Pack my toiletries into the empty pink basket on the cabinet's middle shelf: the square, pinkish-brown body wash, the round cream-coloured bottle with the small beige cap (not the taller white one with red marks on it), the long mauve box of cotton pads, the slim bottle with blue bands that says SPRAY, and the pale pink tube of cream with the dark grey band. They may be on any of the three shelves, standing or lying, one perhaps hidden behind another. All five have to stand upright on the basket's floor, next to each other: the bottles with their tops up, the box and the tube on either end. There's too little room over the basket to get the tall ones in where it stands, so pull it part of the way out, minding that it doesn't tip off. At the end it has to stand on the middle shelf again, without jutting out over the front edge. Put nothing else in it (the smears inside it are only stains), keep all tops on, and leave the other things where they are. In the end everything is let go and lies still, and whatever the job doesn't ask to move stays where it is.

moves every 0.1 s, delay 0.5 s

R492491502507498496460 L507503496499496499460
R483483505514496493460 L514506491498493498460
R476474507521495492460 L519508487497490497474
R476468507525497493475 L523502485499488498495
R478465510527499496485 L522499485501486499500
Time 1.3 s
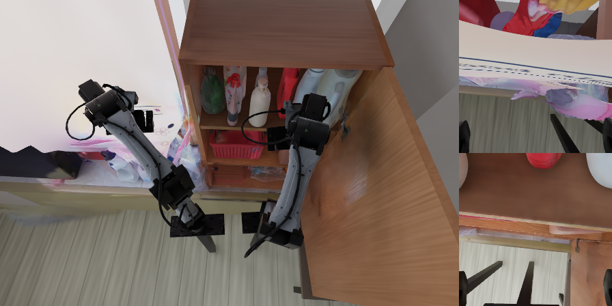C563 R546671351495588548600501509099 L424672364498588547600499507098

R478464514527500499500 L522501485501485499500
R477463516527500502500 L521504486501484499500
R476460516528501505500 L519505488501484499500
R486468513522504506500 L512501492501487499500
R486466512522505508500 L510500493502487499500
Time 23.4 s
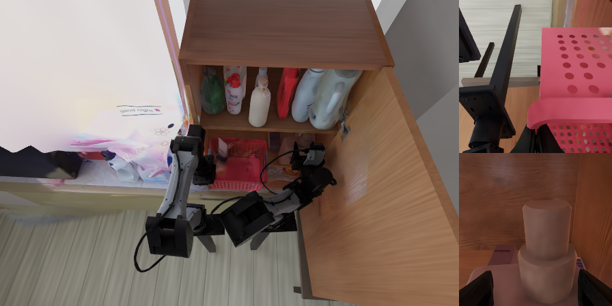C563 R570701366498506600600502502062 L486712331530595498504501600004

R505492505503504500500
R506493503502504500493
R504496502502504501493
R504497502501504501486
R504498501501503502486
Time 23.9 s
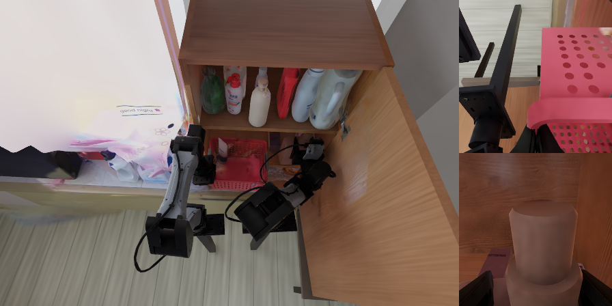C563 R571702371499504600600500501062 L486712331530595498504501600004

R502499501501502502486
R499499501501501502486
R499499501500501501493
R499499500500500501493
R499492498500500501493
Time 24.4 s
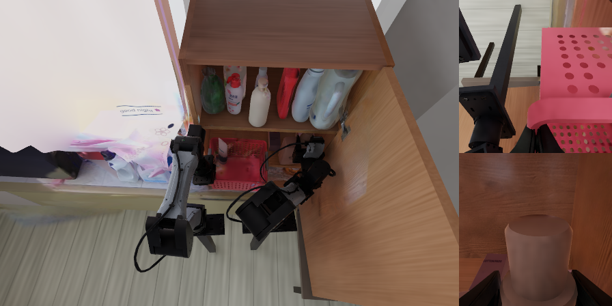C563 R572700372502503600600499498045 L486712331530595498504501600004

R499483497
R499479494
R500476492
R499476485502504500490
R498476477504509499490
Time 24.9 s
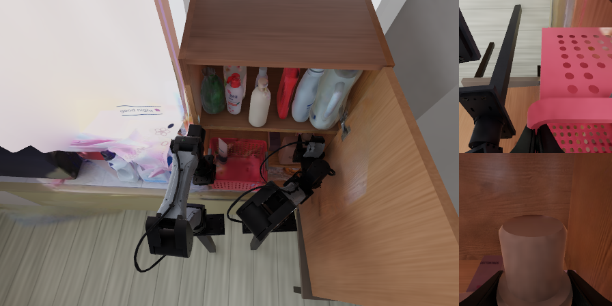C563 R572700372503503600600500497045 L486712331530595498504501600004

R497476471505513498490
R499479468505516497490
R502481468504518498490
R503480469503520499490
R501469472503520497490
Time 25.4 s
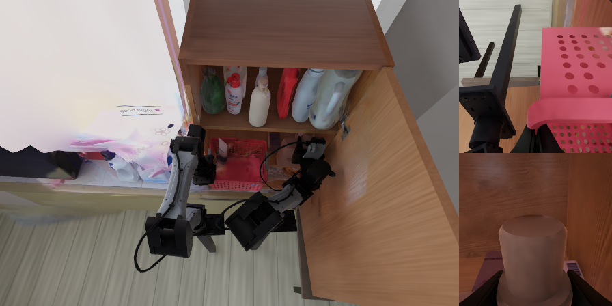C563 R571699368507508599599507492045 L486712331530595498504501600004

R499456474502520495490
R496437475502518491490
R491419475504515486490
R494427479506511484490
R493428480507509482490
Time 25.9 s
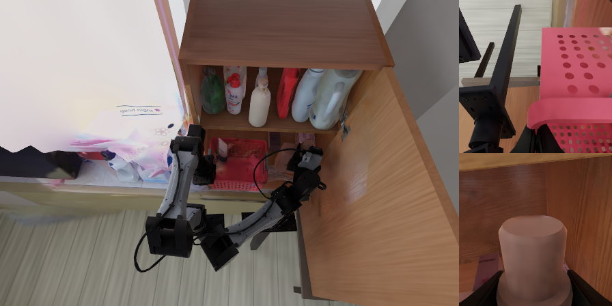C563 R569696356527506596596508472045 L486712331530595498504501600004

R492428481507508481490
R484418483510504479490
R487421486513502480490
R489416486516501480490
R486418488517498483490
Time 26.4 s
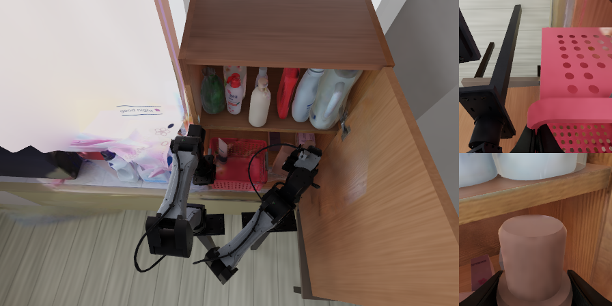C563 R567685350542514590590507457045 L486712331530595498504501600004

R487426490516497484490
R476421493520491485490
R482430492519494486490
R474432495519488490490
R469434496520484493490
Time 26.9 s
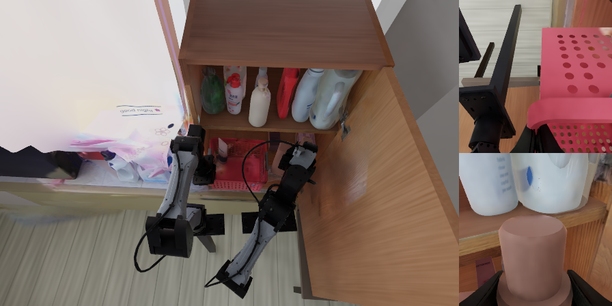C563 R562675347542515590591499458045 L486712331530595498504501600004

R468437495519483495490
R463438495520480498490
R454440496520474500490
R446441495520469504490
R453443494521473507490 L502499501
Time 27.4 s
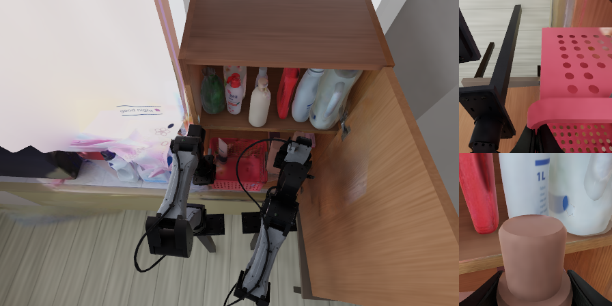C563 R553668349527513596596497473045 L486712331530595498504500600004

R448445493520469512490 L504499501500497498500
R440447493520464515490 L505499501500497497500
R443447493519465517490 L505498501500496497500
R447448492519468518490 L505498502499496497500
R441449493518464521490 L507498502499496496500
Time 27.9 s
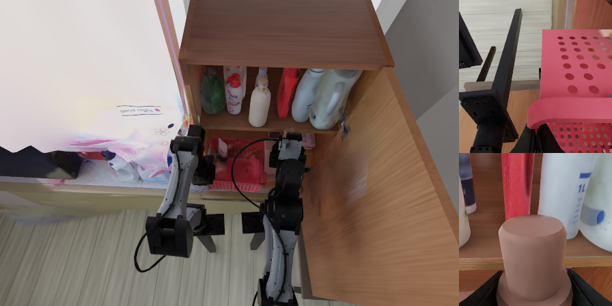C563 R546666350515514598598486487045 L485712330528596498507500600004

R442449492518465521490 L507497502499496495500
R446449492518466523490 L508496502500496495500
R441450492517463524490 L510496502500496494504
R442450492517464525490 L511496502500496493500
R442450492517464524490 L511496502500496493500
